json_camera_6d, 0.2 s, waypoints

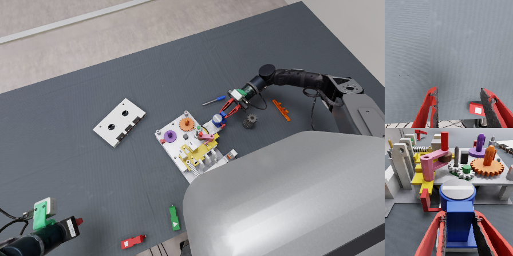R 128 -56 765, -75 66 6, -62 -73 29, 21. L -339 274 533, 0 12 99, 92 -38 5, 36. Camera 773, 0 -38 -93
{"right": {"position": [0.128, -0.056, 0.765], "rotation": [-0.233, -0.186, -0.955, -0.619, -0.729, 0.293], "gripper": 0.021}, "left": {"position": [-0.339, 0.274, 0.533], "rotation": [-0.386, -0.916, 0.112, 0.923, -0.383, 0.048], "gripper": 0.036}}

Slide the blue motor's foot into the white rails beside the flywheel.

{"right": {"position": [0.123, -0.045, 0.781], "rotation": [-0.224, -0.222, -0.949, -0.610, -0.727, 0.315], "gripper": 0.000}, "left": {"position": [-0.339, 0.275, 0.533], "rotation": [-0.385, -0.916, 0.112, 0.923, -0.382, 0.048], "gripper": 0.037}}
